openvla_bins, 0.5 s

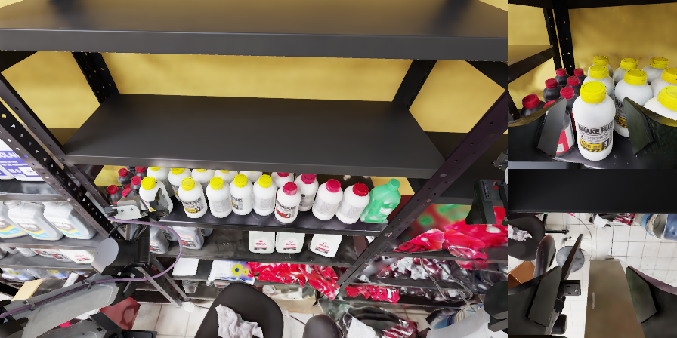R 587 127 573, 1 26 96, 100 4 -2, 87. L -321 71 674, -14 -91 38, 99 -10 13, 77. Camera 703, 0 -68 -74

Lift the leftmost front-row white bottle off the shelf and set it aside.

128 128 128 128 128 128 255 124 113 147 128 128 130 194
